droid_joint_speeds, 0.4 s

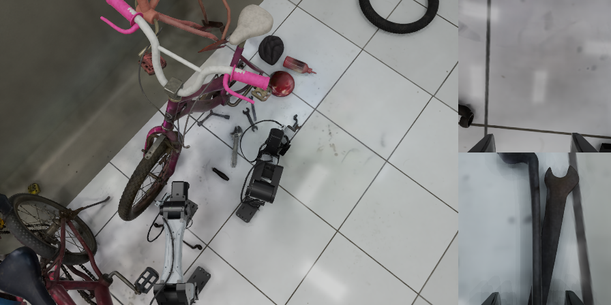R joints -73 85 18 23 15 13, 54 -545 22, -4 -73 -68, -100 4 1, 34. L joints -53 98 89 -82 1 -58, 182 -16 171, -2 0 -100, 9 -100 0, 40. Camera 6 -77 1420, 15 -18 -97, -81 -59 -1

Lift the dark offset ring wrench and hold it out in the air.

[0.01, 0.00, -0.01, 0.02, 0.01, 0.01, 1.00, 0.00, 0.00, 0.00, 0.00, 0.00, 0.00, 0.59]
